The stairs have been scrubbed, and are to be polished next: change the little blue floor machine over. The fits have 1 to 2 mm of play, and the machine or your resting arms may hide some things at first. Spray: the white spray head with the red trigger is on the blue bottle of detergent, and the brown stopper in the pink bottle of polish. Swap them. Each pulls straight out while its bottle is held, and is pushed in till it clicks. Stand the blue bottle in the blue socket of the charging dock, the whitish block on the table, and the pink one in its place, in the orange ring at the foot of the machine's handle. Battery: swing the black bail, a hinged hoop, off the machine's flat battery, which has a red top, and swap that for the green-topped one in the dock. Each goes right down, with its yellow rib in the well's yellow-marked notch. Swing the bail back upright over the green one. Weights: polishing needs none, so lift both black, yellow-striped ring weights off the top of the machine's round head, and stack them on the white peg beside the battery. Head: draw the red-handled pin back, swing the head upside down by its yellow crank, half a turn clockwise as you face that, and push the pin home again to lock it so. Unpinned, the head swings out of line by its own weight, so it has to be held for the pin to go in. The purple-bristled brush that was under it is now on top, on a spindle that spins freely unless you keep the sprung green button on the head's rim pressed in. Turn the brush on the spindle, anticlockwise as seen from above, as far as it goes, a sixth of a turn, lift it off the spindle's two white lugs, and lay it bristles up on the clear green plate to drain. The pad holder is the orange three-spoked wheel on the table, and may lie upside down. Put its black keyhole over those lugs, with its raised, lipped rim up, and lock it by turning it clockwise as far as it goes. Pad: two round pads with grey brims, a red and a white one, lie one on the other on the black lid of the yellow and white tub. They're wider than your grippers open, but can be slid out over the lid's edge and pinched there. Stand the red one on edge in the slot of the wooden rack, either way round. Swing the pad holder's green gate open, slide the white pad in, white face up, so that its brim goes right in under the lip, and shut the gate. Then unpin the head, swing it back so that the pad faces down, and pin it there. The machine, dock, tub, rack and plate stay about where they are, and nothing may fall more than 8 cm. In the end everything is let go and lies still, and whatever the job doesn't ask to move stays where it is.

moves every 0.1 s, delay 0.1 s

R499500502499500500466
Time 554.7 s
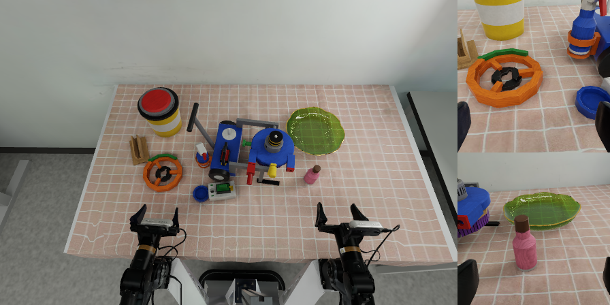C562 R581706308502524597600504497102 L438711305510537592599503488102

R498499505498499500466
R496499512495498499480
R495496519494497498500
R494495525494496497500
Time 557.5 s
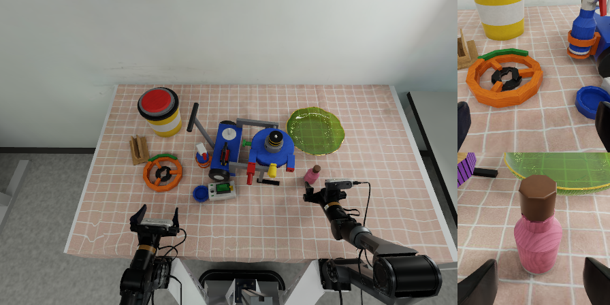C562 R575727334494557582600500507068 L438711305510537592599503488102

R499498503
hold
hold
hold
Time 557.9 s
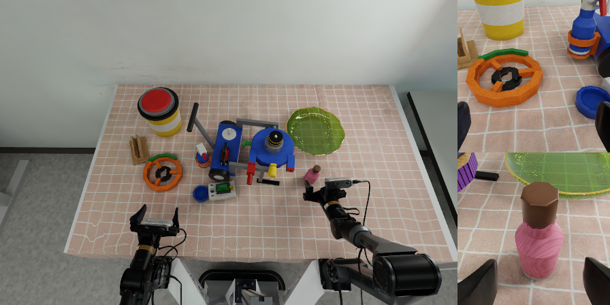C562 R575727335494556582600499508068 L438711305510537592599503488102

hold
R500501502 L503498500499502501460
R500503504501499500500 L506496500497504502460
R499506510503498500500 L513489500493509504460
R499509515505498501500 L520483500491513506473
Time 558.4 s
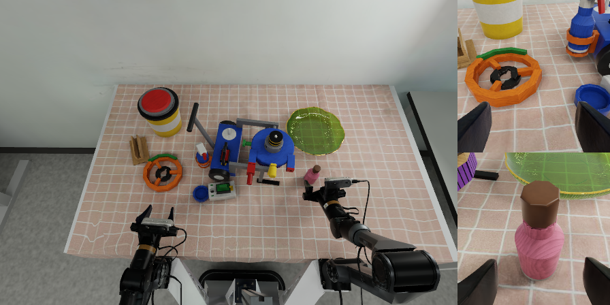C562 R574728336494556582600499508068 L438711305512539591599504485061

R499511520507497502500 L525479502489516507486
R498512523508497502500 L528479503489518508500
R498509519507497502500 L531481504488519507500
R498506515506498502500 L532482504488519507500
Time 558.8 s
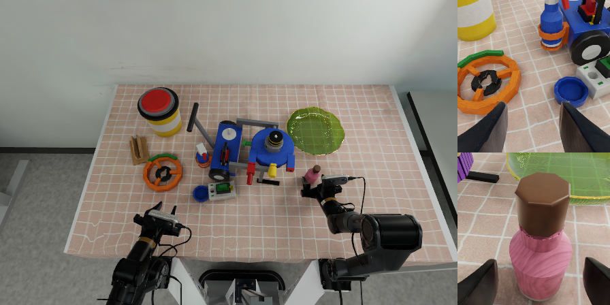C562 R574733342491551585599499511068 L446704305523551583594511467041

R499502508504499501500 L533484504489519507500
R500500503 L534485505489520506500
L536486505490521506500
L538486505490522506500
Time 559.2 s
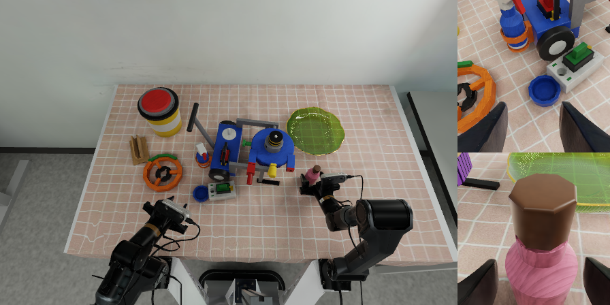C562 R574734345490548587599499512068 L456699306534564569583514446041

L539488505490521505500
L540490504491521506500
R500500499500500500460 L542492503491521505500
R500500499500499500460 L543493502491522505500
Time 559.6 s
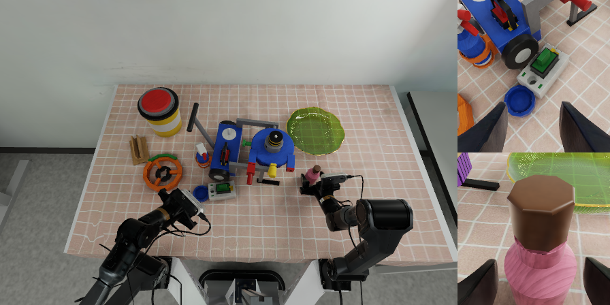C562 R574733345490547588599499512054 L469694308544574550564513425041

R500501499500500500460 L544495501492522505500
R500501499499500500460 L545497499492522504500
R500497499500500500460 L545499498492522504500
R500493500500500500460 L546500497492522504500
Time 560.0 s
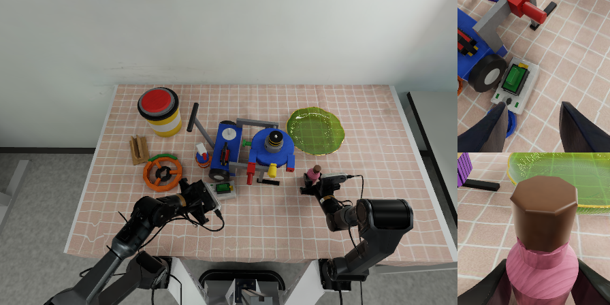C562 R574733345489547588599499513046 L481693309549580534546510412041

R493482494500498501490 L547502494492523503500
R487471489500495501490 L547504492492523503500
R479470481500492502490 L537504493494518502500
R474475473499490502490 L528503493495513501500
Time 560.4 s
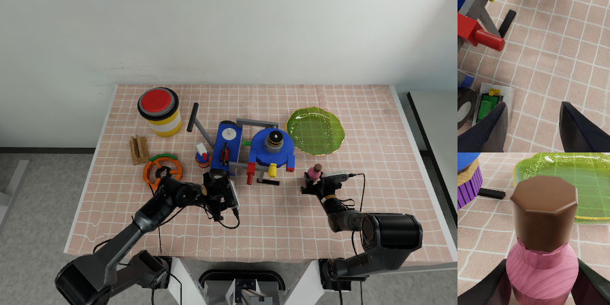C562 R572727344487546588599499515046 L495695308550585515522504403041

R473480468498490502490 L521502494496509500500
R481487477498493501490 L515501495497506500500
R481490477499492500490 L509500496498503500500
R477489474500490500490 L506499497
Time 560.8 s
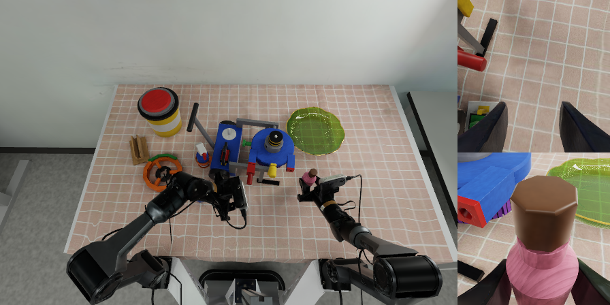C562 R564720335478547585597500526046 L500696307550586508513502401041

R477489474500490500490 L505499498
R473491475500489500490 L504499498
R468492475500487500490 L503500498
R471493479500488500490 L503500498
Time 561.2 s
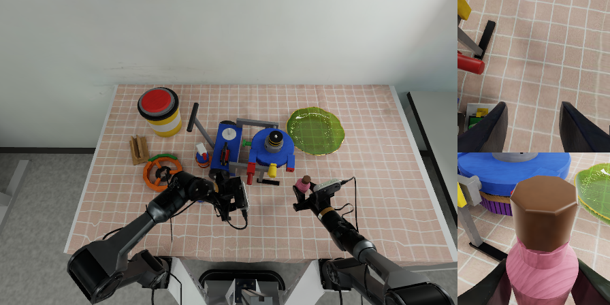C562 R555717327467547582592498538046 L501695307550586507512501401041

R471494481500488500490 L502500499
R467494481499487501490
R466493482500487501490
R464492483500486501490
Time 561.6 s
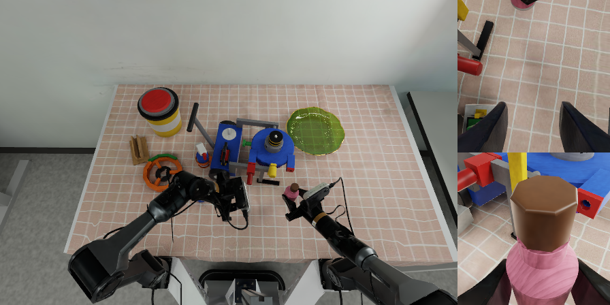C562 R544717320454548575585498553046 L501696307550586507512501401041

R462491485501486502490
R463491486501487502490
R461495488500487502490
R458497490500488502490
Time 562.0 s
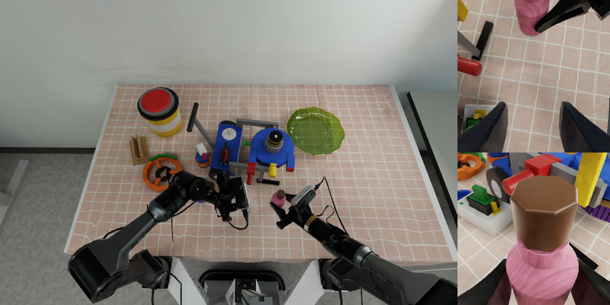C562 R532716314442549566575498567046 L501695307550586506512501401041

R457497492500488503490
R458499495501490503490
R461501497501492503490
R466502498502493503490
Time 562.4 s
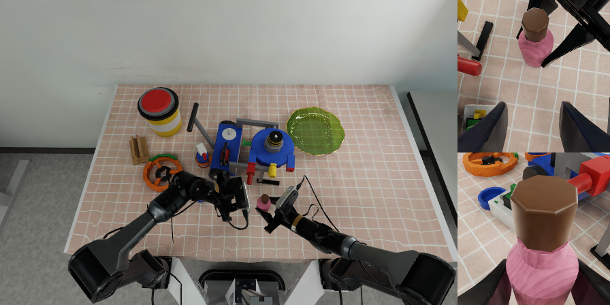C562 R519718310434550556564499576046 L501695307550586506512501401041

R471501499502495503490
R476499499502496503490
R480498500501497503490
R484498500501498503490
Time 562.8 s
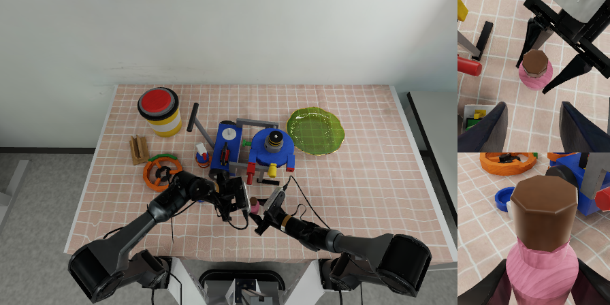C562 R511721309430550552559499581046 L501695307550586506512501401041

R486498500501498503490
R487498500501498503490
R488497500501499503490
R488497500501499503490
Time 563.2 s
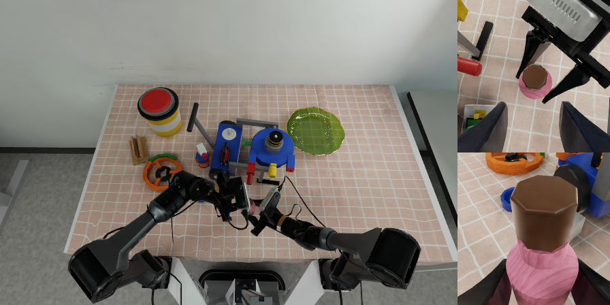C562 R508723308429549550557499582046 L501695307550586506512501401041

R488497500502499502490
R491495501
R493494501
R495493502
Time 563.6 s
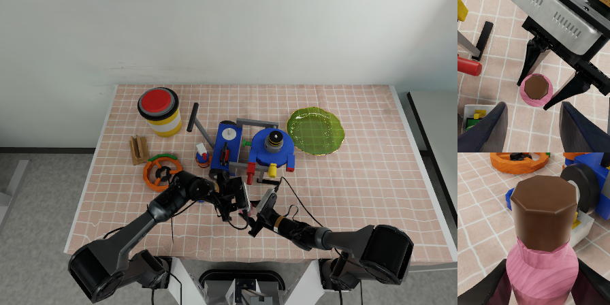C562 R506724308428549549556499583046 L501695307550586506512501401041

R495494502
R496494502
R496494502
R497495502
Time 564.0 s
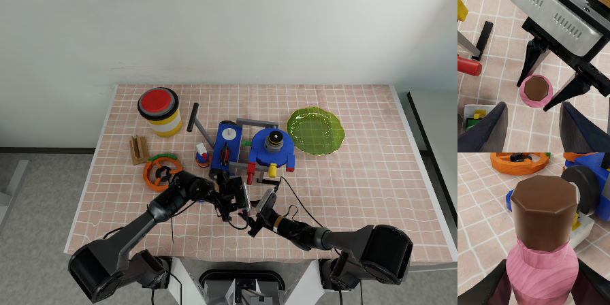C562 R505723308428549549556499583046 L501695307550586506512501401041

R498496501
R499498500
hold
hold
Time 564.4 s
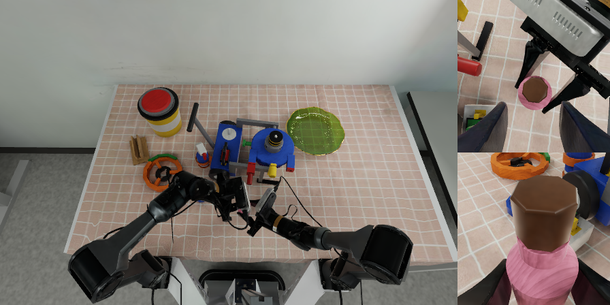C562 R504722308428548550556499583046 L501695307550586506512501401041

hold
L502503500
L504506501
L510515502
L515522503
L515524503
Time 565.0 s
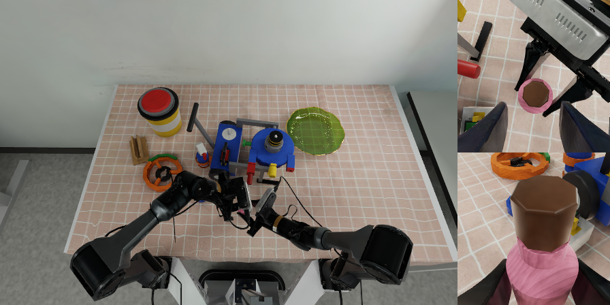C562 R504722308428548550556499583046 L503698307550586506512500401041

L513521502
L508513501
L504506500
L502503500
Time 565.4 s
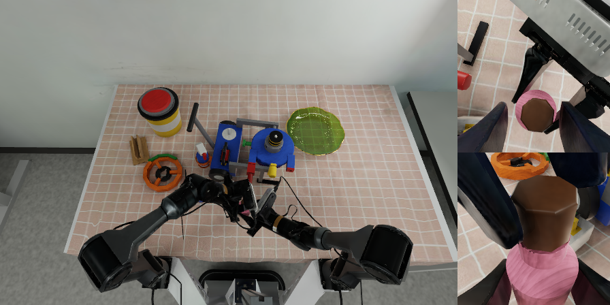C562 R504722308428548550556499583046 L507703308550586506513499401041

L501503499
L501502499
L501502499
L500502499500501499460
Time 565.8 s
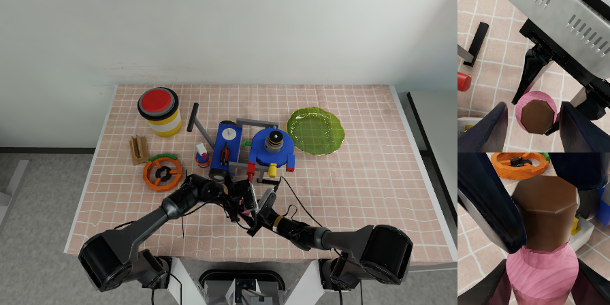C562 R504722308428548550556499583046 L507704308550586506513500401041

L500502499500501499460
L500501500500500500476
L499501501500499500476
L499500500499499500476
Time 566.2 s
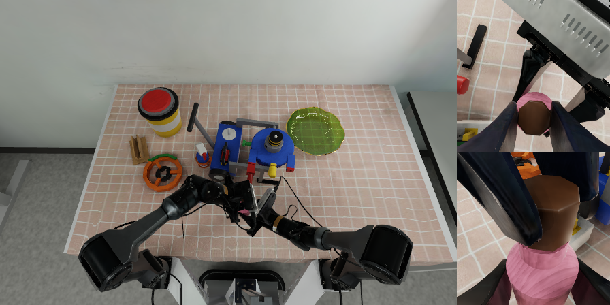C562 R505723308428548550556499583046 L507704307551586506511500401025

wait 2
L499499500
L499497500
L499493500
L499489500
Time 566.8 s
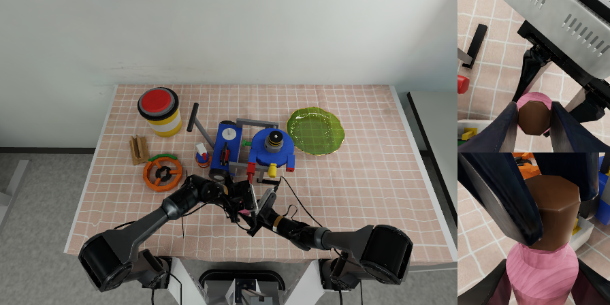C562 R505723308428548550556499583046 L507704307551586506512500401025

L499484500
L500480500
L500475500
R501504500 L500471500
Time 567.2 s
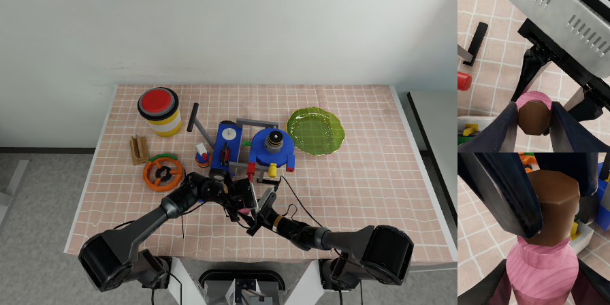C562 R504721309427545550556499583046 L507702308550587505513498401025

R503507499 L501471500
R504510498497500497490 L502472500503501497490
R506513498496500496490 L503476500503501497490
R505510499497500497490 L502481500503501497490
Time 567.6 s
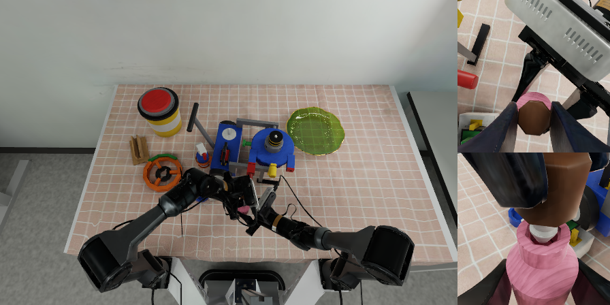C562 R504721309426546550556499583046 L506697308549587505513498401025

R500501500 L501489499
R498496501 L500491499
R498496501 L500491499
R498496501 L500491499
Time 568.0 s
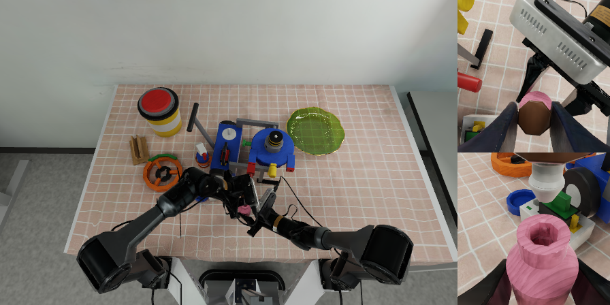C562 R505723308428549549556499583046 L507695308550586505513499401025

R498496501 L500493500
R498496501 L500496500
R499497501
R499497501
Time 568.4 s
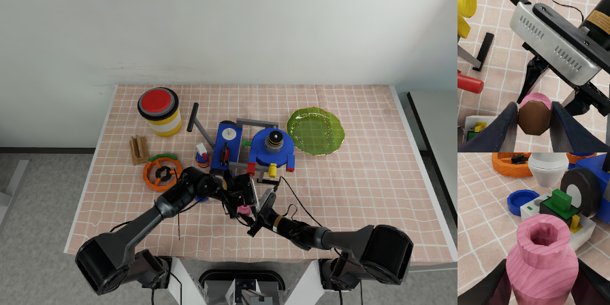C562 R505723308427548549556499583046 L507693308551586506512500401025

R499497501
hold
hold
R505496503500501501490 L493501502
R511492505500503501490 L486503504500501502490
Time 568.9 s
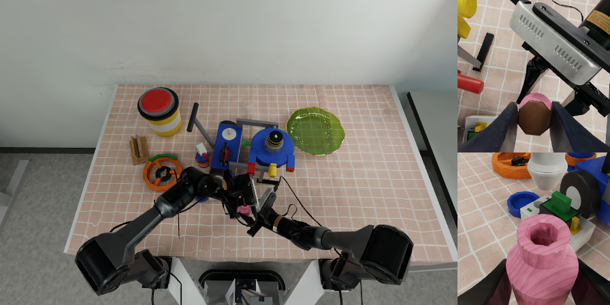C562 R505722308427548549556499583046 L507693308551586506512500401025

R523488507500505501490 L473507505500501503490
R534488508499507500490 L463512504498502504490
R538491507498508498490 L460513503498503504490
R540494507498509497490 L463516503498504503490
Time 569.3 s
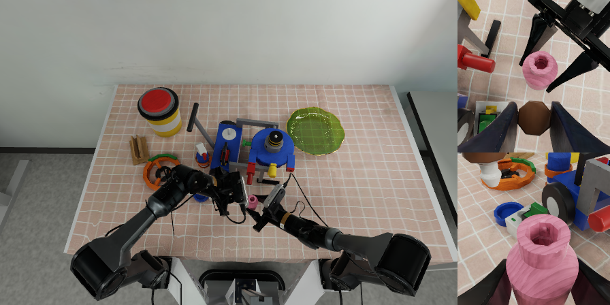C562 R511716312429544555561500579046 L498694310549587506510502401025

R542496508498510497490 L467518504498504501490
R543498508498511497490 L469520505497504501490
R543501510499512497490 L475524510498504500490
R543503513499513497490 L481528515498504499490
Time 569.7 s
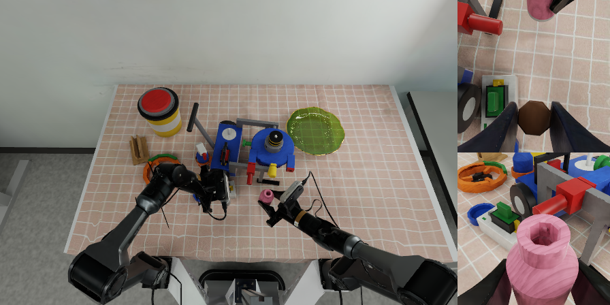C562 R525713316437545563570500571046 L486698314547588505507502400025

R541504514499513497490 L485531517497504498490
R539505515499514498490 L488536520497503498490
R538506516499514498490 L489538523498501498490
R539507517499514498490 L490540526
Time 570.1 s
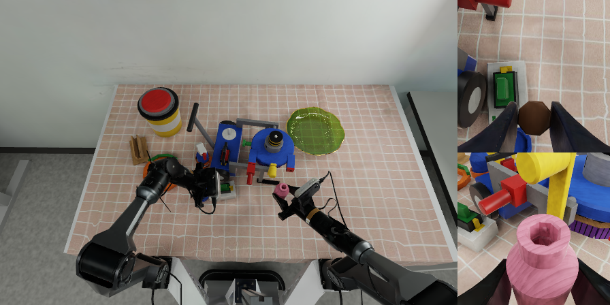C562 R538712322448545573581498559046 L481707319549587501501501400025

R527505511499510498490 L492530518
R527505511499510499490 L493525513
R532505513499511500490 L493522510498500499490
R539507516499514500490 L493524509
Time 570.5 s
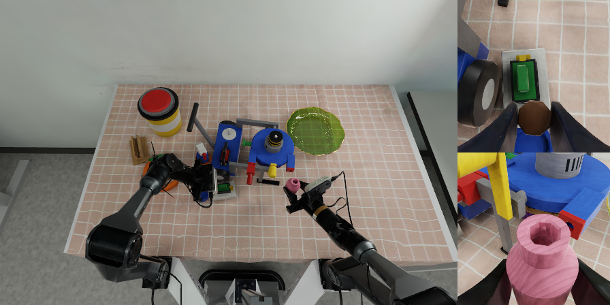C562 R549713327459546579588497547046 L479715326550587502501502400025

R538510517498514501490 L495519506
R537511519497513500490 L497513502
R535511519497512500490 L499509499497499500490
R533511522498511501490 L499508498497498500490
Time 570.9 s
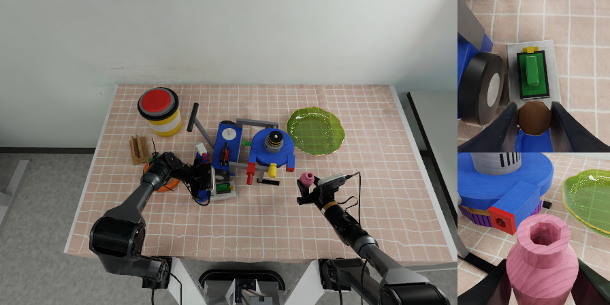C562 R562715333473547584595498532046 L477718329550587502499502400025

R532511525499511502490 L499508498497498500490
R531511526500511501490 L499506498
R530512526501510500490 L499504499
R529513523501509499490 L500502500
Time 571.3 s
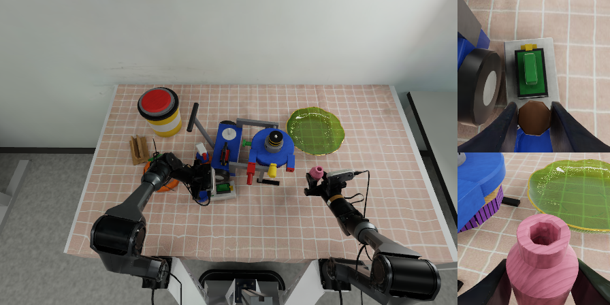C562 R573719341482548586598501520046 L477720328550587500500500400025

R526512520501508499490
R521510516500506499490
R517509513500505499490
R511506508500504499490
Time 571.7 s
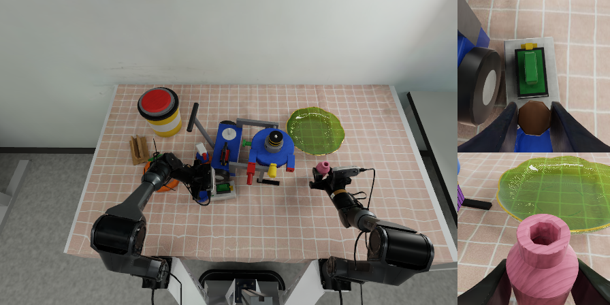C562 R581723347489548587599501512046 L477720328550587500501500400025

R509505506500503499490
R509505505500503499490
R510506505500503499490
R510506505500503499490
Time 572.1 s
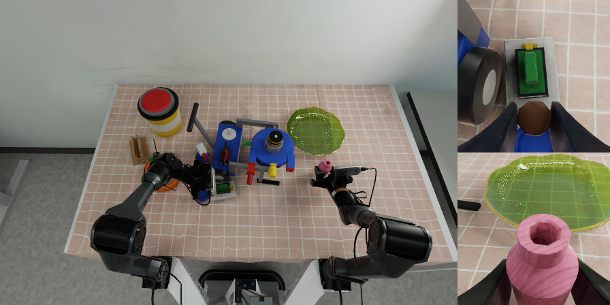C562 R583725349492548587600500509046 L477720328550587500501500400025

R510505505500503499490
R509505505
R508505504500502499490
R506504503
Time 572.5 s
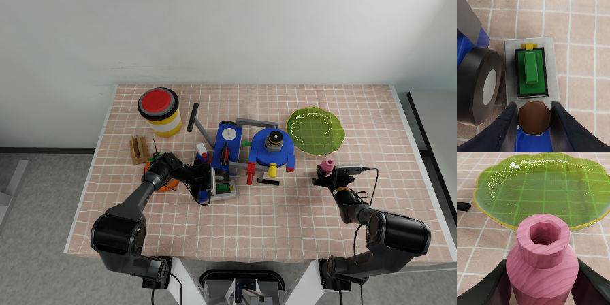C562 R586727350494548588600500506046 L477720328550587500501500400025

R504502502
R503501501
R502501501
R502501500
R502502500
R501502500
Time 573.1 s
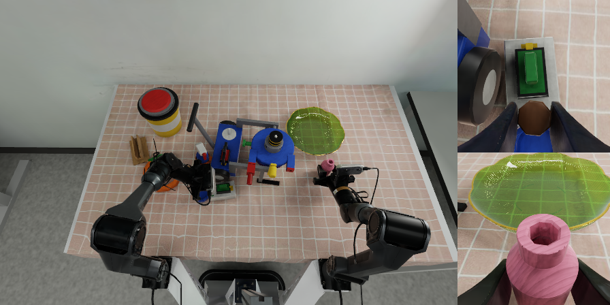C562 R587727351495548588600500506046 L477720328550587500501500400025

hold
hold
hold
hold
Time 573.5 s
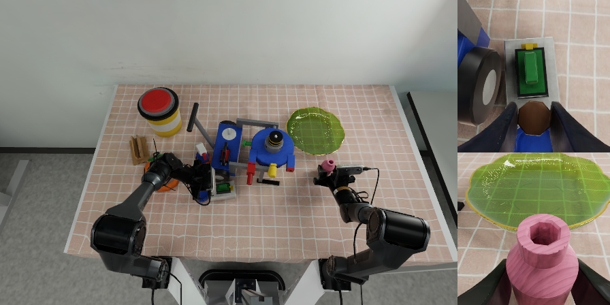C562 R587727351496548588600500505046 L477720328550587500501500400025

hold
R499503500 L500503500
R499507500 L500506500
R498514499 L500509500
R498518498 L499510500
R498517497 L500507500
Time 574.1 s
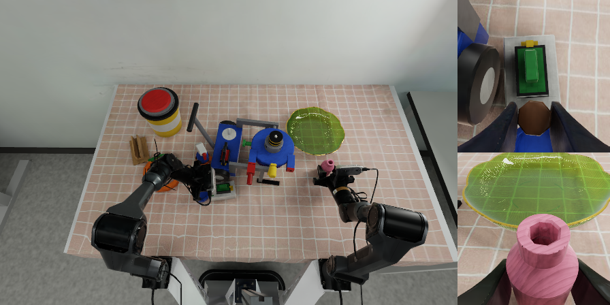C562 R587730352496548588600499505046 L477722328550587500503498400025

R498513496 L500503500
R498508497
R498504497
R498503496
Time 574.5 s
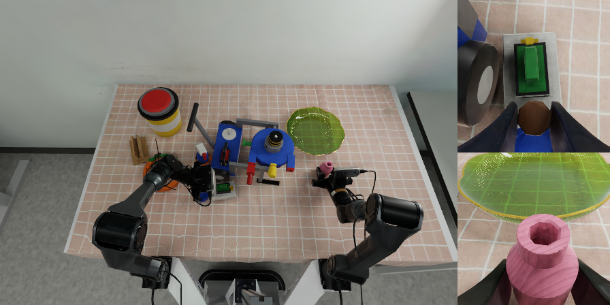C562 R587733352496547588600499505046 L477723328550587500503499400025

R498503496
R498503496498500500522 L500501500
R498503496498500500522 L500502500
R498503497498500500518 L500504500
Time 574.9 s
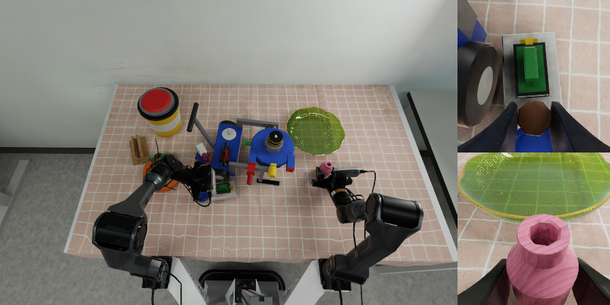C562 R587733352496547588600499505056 L477723328550587500502499400025

R499502497 L500507500
R500500493 L500508500
R500497490 L500509500
R501494485 L500507500
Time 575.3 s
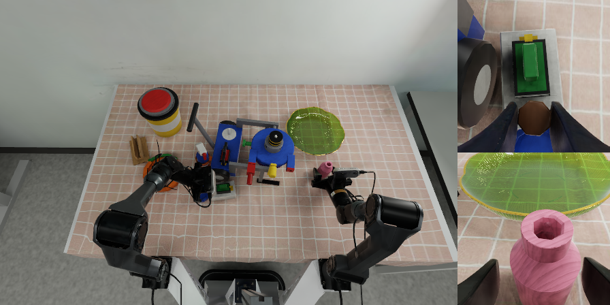C562 R587733350496548588600499505066 L477725328550587500502499400025

R502492483 L500505500
R502492483 L500503501
R502494485
R502496489 L500501500
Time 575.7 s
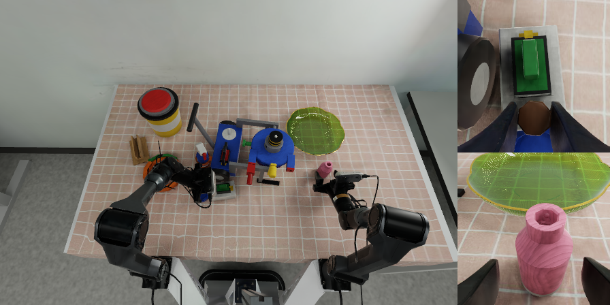C562 R587731345496548588600498505066 L477727328550587500502499400025

R501497491
R501497491
R501497491
R502497491
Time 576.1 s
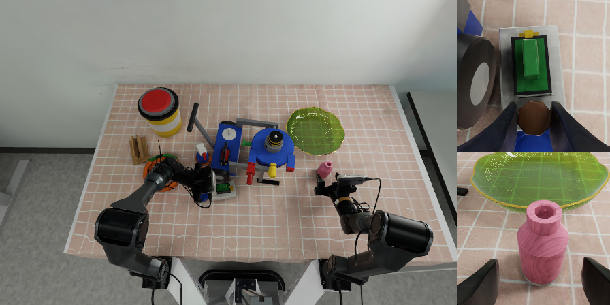C562 R587729342496548588600498505066 L477727328550587500502499400025

R501497492
R501499495
R501500497
R501501498
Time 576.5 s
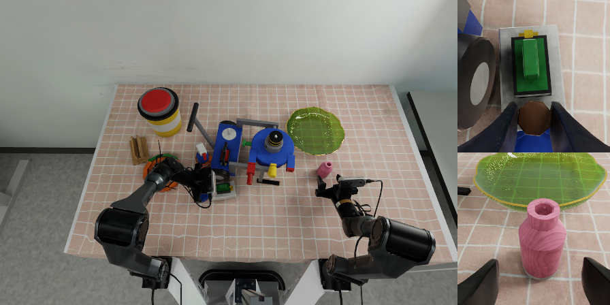C562 R587728340496548588600498505066 L477727328550587500502499400025

hold
hold
hold
hold
hold
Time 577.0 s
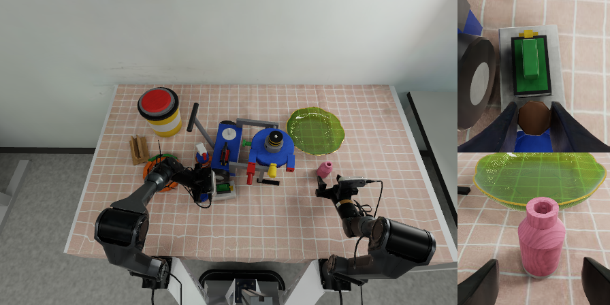C562 R588728340496548588600499505066 L477727328550587500502499400025

hold
hold
R499494501502500502479 L500504500
R497488502503500505479 L500509500
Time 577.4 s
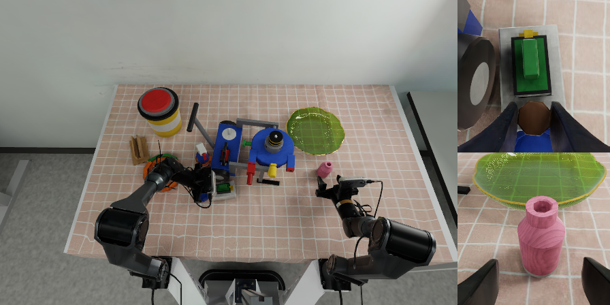C562 R588728340496548588600499505061 L477727328550587500502499400025

R493475503506499510489 L500507500
R490465504508498514500 L500504501
R492473505506498511500 L499503500
R492470503506498511500 L499503500
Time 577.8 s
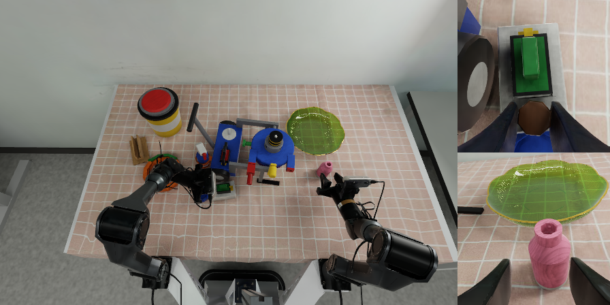C562 R585720340490542590599510506046 L477729328551586500501500400025

R492464501506498512500 L499503500
R494471501505498510500 L499503500
R494471499504498510500 L499502500500500500516
R494468496504498510500 L499502500500500500516
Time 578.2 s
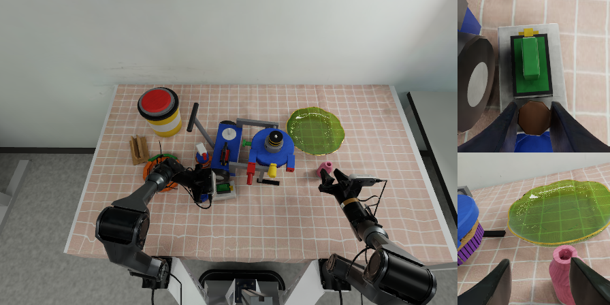C562 R582711340484535592597522509046 L477729328551586501502500400026

R495463493503499511500 L499502500500500501513
R495464491502499510500
R497468489500501509500 L498492500
R499471487499502507500 L494486500
